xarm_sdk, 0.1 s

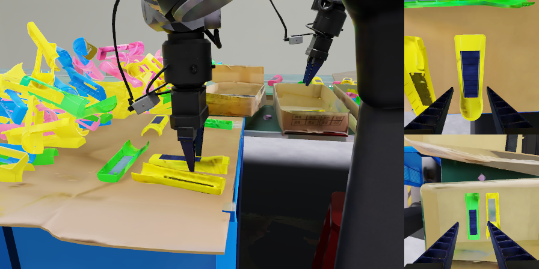R 176 -432 94, 32 10 -94, 30 -95 0, 55. L 292 172 15, -1 0 -100, 27 -96 0, 64. Camera 25 683 261, 42 -85 -32, -90 -44 0
right.set_servo_cartesian([175.6, -431.9, 94.5, -179.9, -19.3, 17.6])
right.set_gripper_position(452)
left.set_servo_cartesian([292.0, 172.4, 14.6, -179.9, 0.4, 15.5])
left.set_gripper_position(525)

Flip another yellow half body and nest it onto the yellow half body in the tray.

right.set_servo_cartesian([175.5, -431.9, 94.3, -179.9, -19.3, 17.7])
right.set_gripper_position(463)
left.set_servo_cartesian([291.4, 170.9, 14.3, -180.0, 0.3, 15.3])
left.set_gripper_position(494)
